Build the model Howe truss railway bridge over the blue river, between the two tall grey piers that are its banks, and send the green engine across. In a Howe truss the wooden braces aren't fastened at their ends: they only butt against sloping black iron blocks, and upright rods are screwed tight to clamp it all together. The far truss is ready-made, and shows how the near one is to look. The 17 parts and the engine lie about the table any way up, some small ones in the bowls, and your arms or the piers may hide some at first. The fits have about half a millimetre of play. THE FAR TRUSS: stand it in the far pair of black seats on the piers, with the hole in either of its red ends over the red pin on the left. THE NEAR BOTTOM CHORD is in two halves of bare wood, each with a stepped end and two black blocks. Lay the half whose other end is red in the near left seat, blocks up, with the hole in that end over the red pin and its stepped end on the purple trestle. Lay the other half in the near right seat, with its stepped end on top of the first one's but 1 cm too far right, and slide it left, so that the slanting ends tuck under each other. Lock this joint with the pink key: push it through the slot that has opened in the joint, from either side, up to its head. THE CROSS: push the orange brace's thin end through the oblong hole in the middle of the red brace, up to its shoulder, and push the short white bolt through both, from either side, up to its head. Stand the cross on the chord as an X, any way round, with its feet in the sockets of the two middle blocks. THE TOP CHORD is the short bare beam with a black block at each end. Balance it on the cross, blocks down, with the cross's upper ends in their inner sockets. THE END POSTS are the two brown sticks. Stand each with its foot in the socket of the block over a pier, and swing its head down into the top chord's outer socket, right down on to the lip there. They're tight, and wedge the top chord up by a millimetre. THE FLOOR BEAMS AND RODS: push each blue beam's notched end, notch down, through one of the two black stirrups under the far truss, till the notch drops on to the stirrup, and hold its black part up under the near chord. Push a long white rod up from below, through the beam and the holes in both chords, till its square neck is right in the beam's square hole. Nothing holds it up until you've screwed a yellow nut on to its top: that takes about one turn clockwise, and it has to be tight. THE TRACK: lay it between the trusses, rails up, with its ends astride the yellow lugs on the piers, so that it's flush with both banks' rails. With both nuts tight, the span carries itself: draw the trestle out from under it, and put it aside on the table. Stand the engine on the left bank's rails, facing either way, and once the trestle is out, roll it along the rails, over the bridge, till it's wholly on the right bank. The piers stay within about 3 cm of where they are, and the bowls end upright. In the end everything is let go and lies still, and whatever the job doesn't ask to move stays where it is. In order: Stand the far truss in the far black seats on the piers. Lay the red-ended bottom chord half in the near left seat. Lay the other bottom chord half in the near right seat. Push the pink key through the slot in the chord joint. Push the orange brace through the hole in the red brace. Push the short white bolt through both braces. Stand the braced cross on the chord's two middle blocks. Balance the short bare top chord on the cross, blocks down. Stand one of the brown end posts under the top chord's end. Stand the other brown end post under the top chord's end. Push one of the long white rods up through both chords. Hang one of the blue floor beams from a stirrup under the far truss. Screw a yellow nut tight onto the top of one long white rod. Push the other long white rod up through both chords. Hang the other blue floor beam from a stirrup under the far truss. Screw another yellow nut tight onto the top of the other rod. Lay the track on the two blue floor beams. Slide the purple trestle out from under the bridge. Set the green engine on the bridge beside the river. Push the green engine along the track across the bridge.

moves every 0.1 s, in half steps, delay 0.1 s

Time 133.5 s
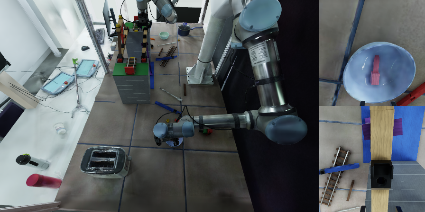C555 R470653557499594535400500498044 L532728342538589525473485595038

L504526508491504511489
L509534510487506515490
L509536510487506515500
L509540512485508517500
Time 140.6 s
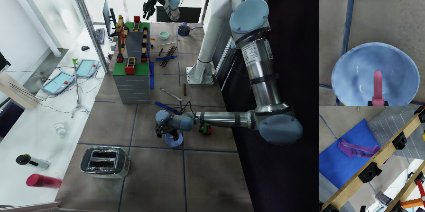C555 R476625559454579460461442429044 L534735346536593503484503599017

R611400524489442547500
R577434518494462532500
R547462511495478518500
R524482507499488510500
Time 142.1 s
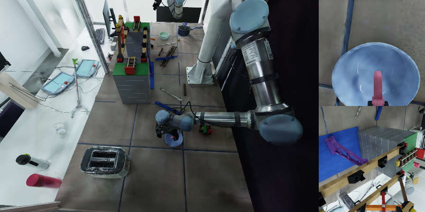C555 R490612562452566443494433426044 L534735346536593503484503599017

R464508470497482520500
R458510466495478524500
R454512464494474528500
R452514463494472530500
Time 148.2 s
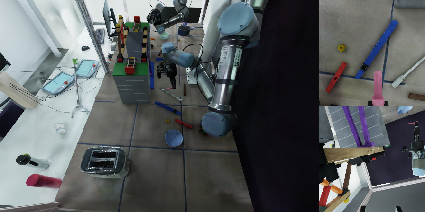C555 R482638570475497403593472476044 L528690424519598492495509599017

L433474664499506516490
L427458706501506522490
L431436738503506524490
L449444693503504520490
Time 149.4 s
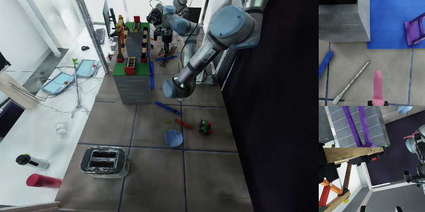C555 R482638570475497403593472476044 L514667489496600496499504600017

L502484528
L501494514
L500498506
hold
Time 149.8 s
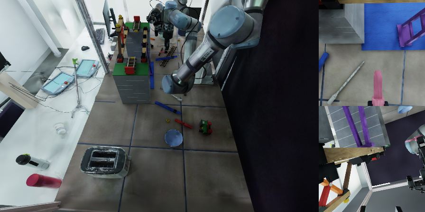C555 R482638570475497403593472476044 L514664494494600497498502600017

hold
hold
L487502517
L457504558
L418504615502500502490
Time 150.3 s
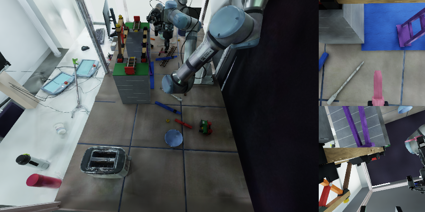C555 R482638570475497403593472476044 L514664496495600497498503600017

L381500667
L357496696504500504490
L355490696
L379490663
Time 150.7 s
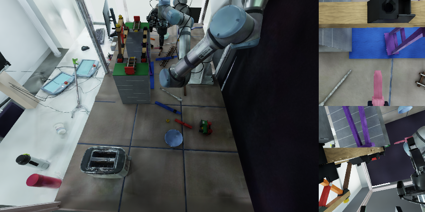C555 R482638570475497403593472476044 L502664512494600498498502600017

L414490611
L448492567
L472494534
L485496515
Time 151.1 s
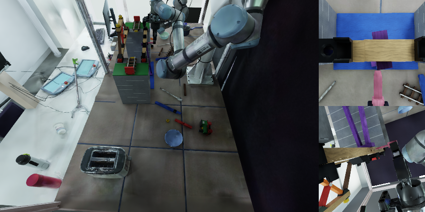C555 R482638570475497403593472476044 L491664528493600499498501600017

L492496506
L494496502
L496496500
hold
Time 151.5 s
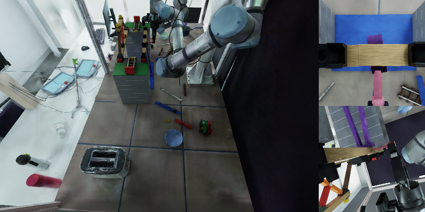C555 R482638570475497403593472476044 L489663530493600499498501600017

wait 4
L496504498
L492506496502500500490
L486506497
L480506497
L478506497
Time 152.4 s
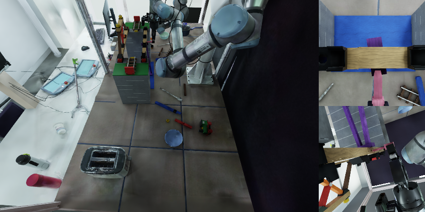C555 R482638570475497403593472476044 L488663530493600500498500600017

L478506497
L482504497
L482504497
L484504497
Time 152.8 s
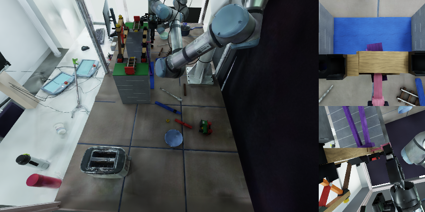C555 R482638570475497403593472476044 L486663529493600500498500600017

L484502499
L484502499
L486502499
L486502499
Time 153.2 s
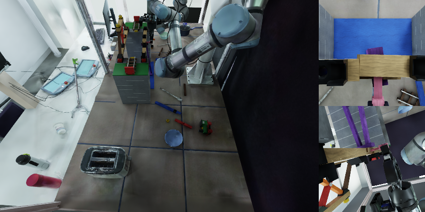C555 R482638570475497403593472476044 L484663529493600500498500600017

L486502499
L486502499
L486502499
L488502499
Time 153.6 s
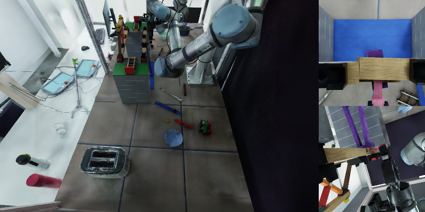C555 R482638570475497403593472476044 L483663529493600500498500600017

L488500499
L488500499
L490500499
L490502499
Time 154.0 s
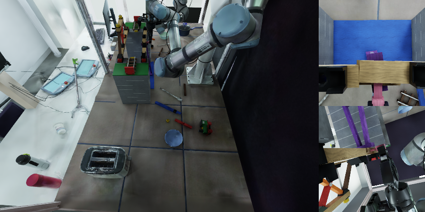C555 R482638570475497403593472476044 L482663529493600500498500600017

L488502499
L488502499
L488502499
L488502499
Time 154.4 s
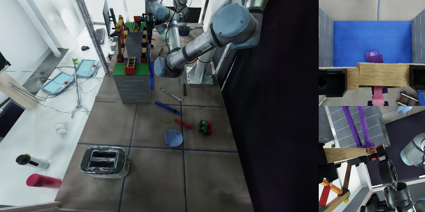C555 R482638570475497403593472476044 L481663529493600500498500600017

L490500499
L492500498
L494502498
L494502498
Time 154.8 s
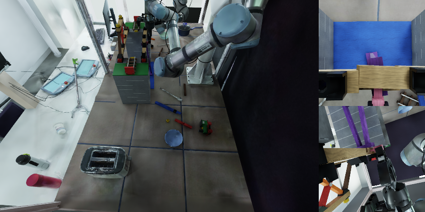C555 R482638570475497403593472476044 L480663529493600500498500600017

L496502498
L496502498
L496502498
L496500498
L496502498
L496502498
L496502498
L496502498
L496502498
L496502498
L496502498500500502514
L496500498500500502512
L496500498500500502512
L496500498500500502512
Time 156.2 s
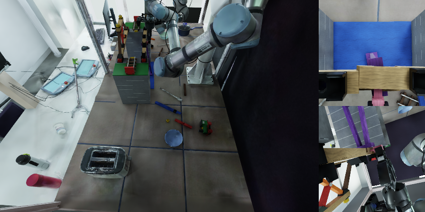C555 R482638570475497403593472476044 L480663529493600500499500600020

L498502498500500500505
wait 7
L502488500
L502476500
L502470500
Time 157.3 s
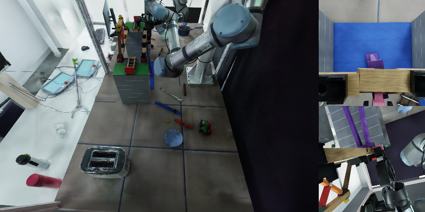C555 R482638570475497403593472476044 L479664529493600500498500600029

L504460502
L504454504
L506450504
L504454504
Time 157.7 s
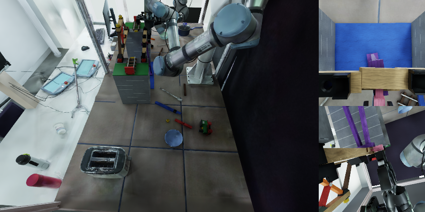C555 R482638570475497403593472476044 L479659529493600500498500600029

L504466504
L504476502
L502484502
L502490502
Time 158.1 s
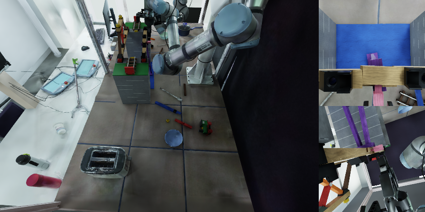C555 R482638570475497403593472476044 L480656529493600500498500600029

L502492502
L502494504
L502494504
L502496502
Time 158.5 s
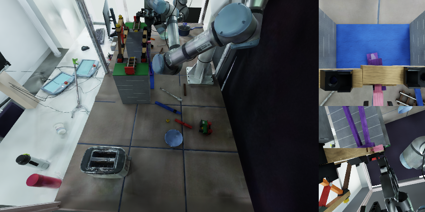C555 R482638570475497403593472476044 L480655529493600500498500600029

hold
hold
hold
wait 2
L498502500498508500540
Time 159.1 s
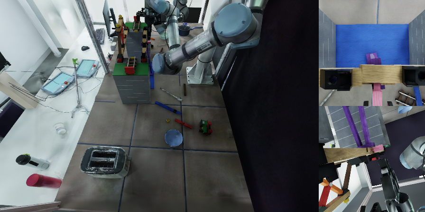C555 R482638570475497403593472476044 L480655529493600500499499600029

L498502500498516500540
L496502500496530500540
L494504500496540500540
L494504500496550500540
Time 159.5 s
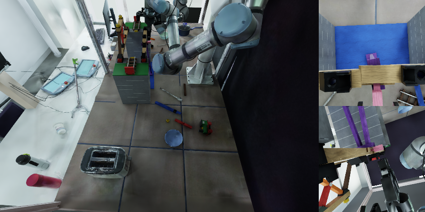C555 R482638570475497403593472476044 L480655529492600500505500600052

L492504500496554500525
L492502500494558500516
L490504501494560500516
L490502499494562500500
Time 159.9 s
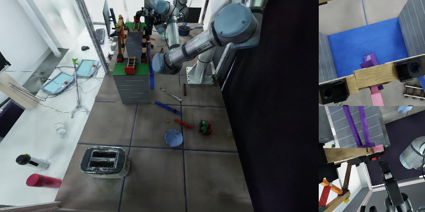C555 R482638570475497403593472476044 L479655529492600500529502596084

L490502501494562500500
L490502501494562500500
L490502501494562500500
L490502501494562500500
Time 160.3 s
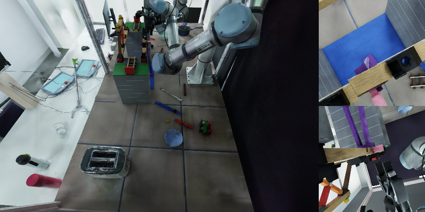C555 R482638570475497403593472476044 L478655529492600499553505585085

L490502501494562500500
L490502501496562500500
L490502501496562500500
L490502501496562500500
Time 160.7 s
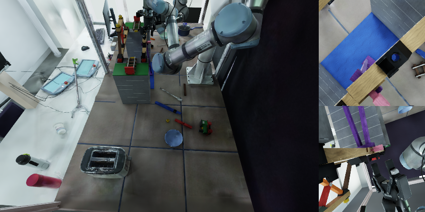C555 R482638570475497403593472476044 L477655529492600499573506568085

L490502499494562500500
L490504499494562500500
L490504499494562500500
L490504499494562500500
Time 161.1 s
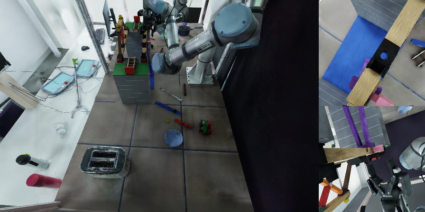C555 R482638570475497403593472476044 L476656529492600500587508550085

L490504499494562500500
L490504499494562500500
L490504499494560500500
L492508498496548500500
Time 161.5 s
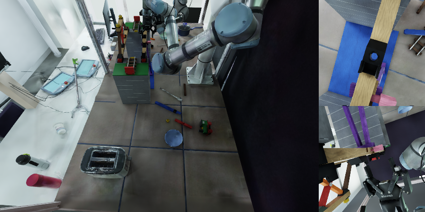C555 R482638570475497403593472476044 L476656529491600499596509525085

L492514498496536500500
L494518498498526500500
L494522496498518500500
L496524498498514500500
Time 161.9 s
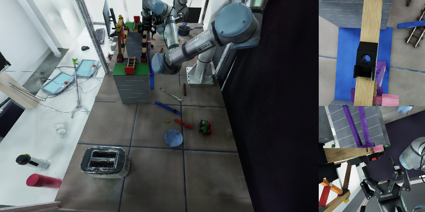C555 R482638570475497403593472476044 L475656530491600500599509508085

L498524498498510500500
L498520500498508500500
L498520500
L498518500
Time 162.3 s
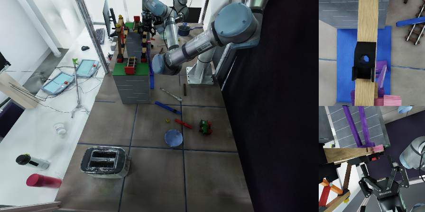C555 R482638570475497403593472476044 L474658529490600500599510504085

L500518500
L500518498
L500516498
L500516498
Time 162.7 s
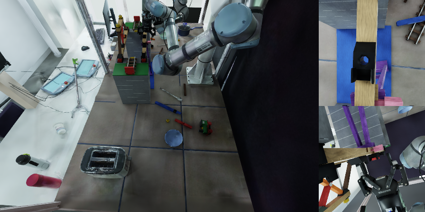C555 R482638570475497403593472476044 L474660529490600500599510502085

L500516498
L500516500
L500514500
L500514500
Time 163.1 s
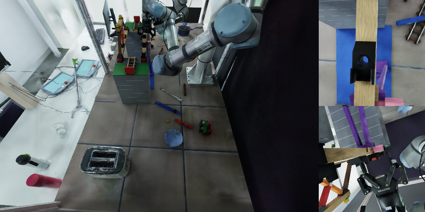C555 R482638570475497403593472476044 L474661529490600500599510502085

L500514498
L500514498
L500516498
L500516498
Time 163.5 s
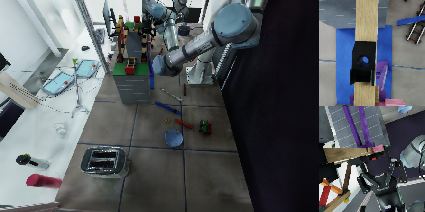C555 R482638570475497403593472476044 L474662529490600500599510502085

L502514500
L502512500
L502510500
L502508500
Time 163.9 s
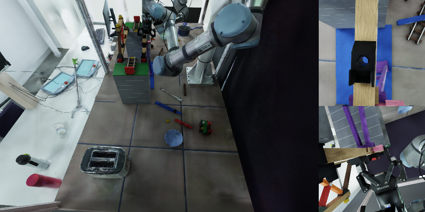C555 R482638570475497403593472476044 L474663529490600500599510502085

L500506498
L500506498
L500504498
hold
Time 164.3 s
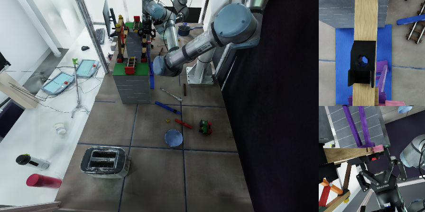C555 R482638570475497403593472476044 L474663529490600499600510502085

hold
hold
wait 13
L500500502500500500460
L500500502500500500460
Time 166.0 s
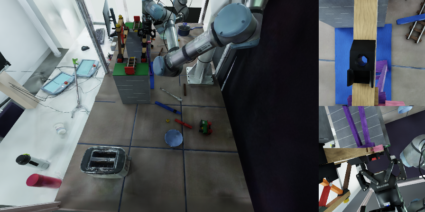C555 R482638570475497403593472476044 L474664529491600499600509502085

L500500502500500500460
hold
L500500500500500500460
L500500500500500500460
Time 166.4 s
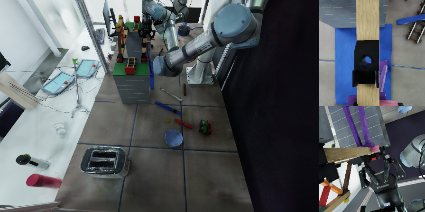C555 R482638570475497403593472476044 L474664529491600499600510502057

L500502500500500500460
L500502500500500500460
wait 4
L504500500
L508500500
L508500500
L512500499
L512500499
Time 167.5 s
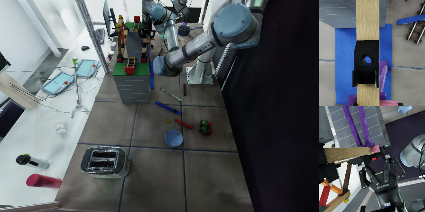C555 R482638570475497403593472476044 L474663529490600499599510503057

L512500499
L508502500
L506502500
L504502500
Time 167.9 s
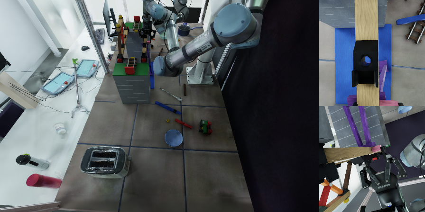C555 R482638570475497403593472476044 L474664529490600499599510502057

L502502500
L500500500
L500500500
L498500500
L496500500
L494500500
L494500498
L494500498
L494500498
L494500498
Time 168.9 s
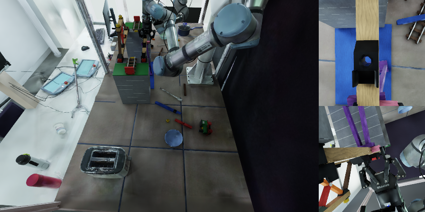C555 R482638570475497403593472476044 L474664529490600499600510502057

L494500498
L496500498
L496500498
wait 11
L498500498500500500514
L498500498500500500514
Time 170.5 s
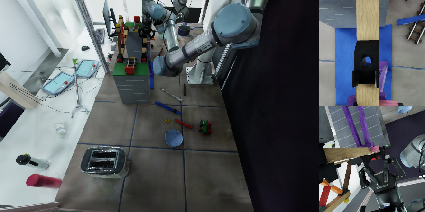C555 R482638570475497403593472476044 L474664529491600499600509502057

L498500498500500500514
L498500498500500500514
L498500498500500500511
hold
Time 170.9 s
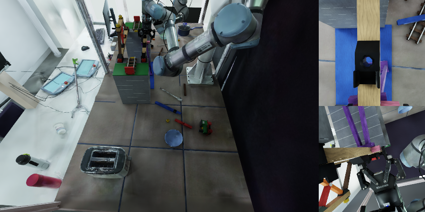C555 R482638570475497403593472476044 L473664530491600499600510502071

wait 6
L500488500
L502476500
L504464500
L506462504
L506456504
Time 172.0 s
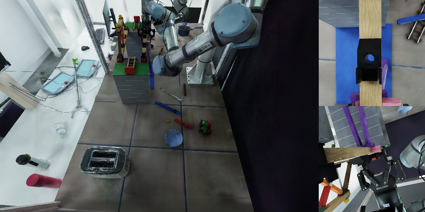C555 R482638570475497403593472476044 L473662529491600499600509502071

L506454504
L506452504
L506456504
L504468504
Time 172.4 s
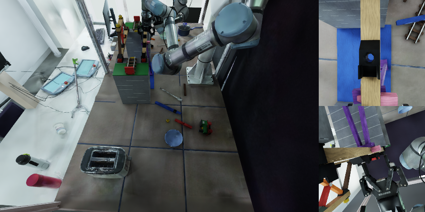C555 R482638570475497403593472476044 L474657529491600499600509502071

L504478504
L504486504
L502490504
L502494504
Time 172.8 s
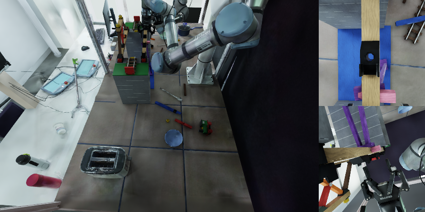C555 R482638570475497403593472476044 L474654529491600499600509502071

L502494504
L502496502
hold
hold
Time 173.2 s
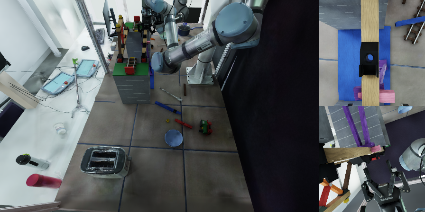C555 R482638570475497403593472476044 L474654529491600499600509502071

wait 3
L500510494500496496500
L499516488502492492500
L497522482501488488500
L497522480499490490500
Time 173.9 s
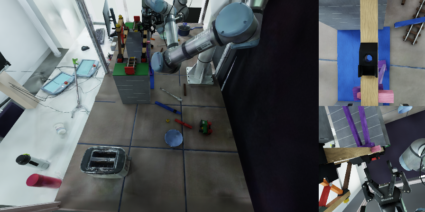C555 R482638570475497403593472476044 L474654529492600500600508504071

L495524482499490490500
L497526484500492492500
L497526486500492492500
L497526486500492492500
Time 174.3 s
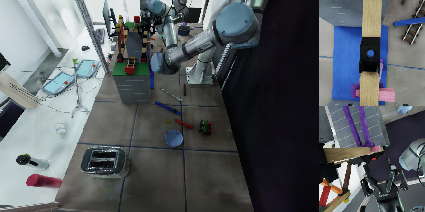C555 R482638570475497403593472476044 L474656527496600500600504507071

L497526488500494494500
L497524488500494494500
L497520490500496496500
L498518492
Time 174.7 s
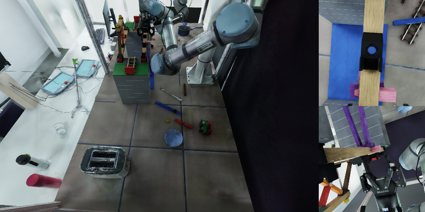C555 R482638570475497403593472476044 L474659526499600500600501510071

L498518494
L498518496
L498518496
L498518498
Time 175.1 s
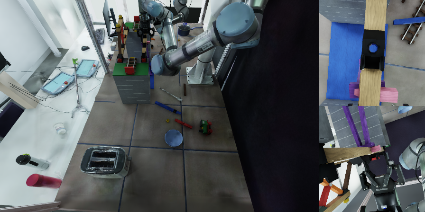C555 R482638570475497403593472476044 L474660526499600500599501510071

L500518498
L500516498
L500516498
L500514498
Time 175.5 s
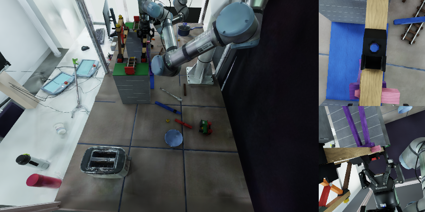C555 R482638570475497403593472476044 L474661525499600500599501511071

L502514498
L502514500
L502516500
L502516500
